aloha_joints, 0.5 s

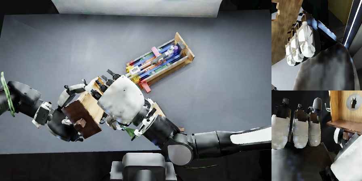R joints -23 -73 26 -136 -52 56, 303 116 279, -6 81 -58, -67 -46 -58, 91, tips 34 132 70, 36 14 81, 25 72 4, 39 72 -9, 55 69 -26. L joints 55 -49 71 -94 83 -18, 311 138 239, 63 -78 -5, -68 -51 -52, 76, tips 24 -122 73, 30 -21 76, 17 -69 6, 32 -69 -7, 46 -70 -20. Camera 155 8 867, 29 2 -96, 0 -100 -2
[0.965, -0.848, 1.235, -1.648, 1.452, -0.321, 0.79, 0.024, -0.122, 0.073, 0.030, -0.021, 0.076, 0.017, -0.069, 0.006, 0.032, -0.069, -0.007, 0.046, -0.070, -0.020, -0.400, -1.274, 0.452, -2.376, -0.899, 0.978, 0.91, 0.034, 0.132, 0.070, 0.036, 0.014, 0.081, 0.025, 0.072, 0.004, 0.039, 0.072, -0.009, 0.055, 0.069, -0.026]

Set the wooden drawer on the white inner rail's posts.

[0.968, -0.841, 1.229, -1.660, 1.451, -0.315, 0.33, 0.024, -0.122, 0.073, 0.030, -0.021, 0.076, 0.017, -0.069, 0.006, 0.032, -0.069, -0.007, 0.046, -0.070, -0.020, -0.417, -1.303, 0.468, -2.387, -0.928, 0.978, 0.97, 0.034, 0.131, 0.070, 0.036, 0.014, 0.081, 0.025, 0.072, 0.004, 0.039, 0.072, -0.009, 0.054, 0.069, -0.026]
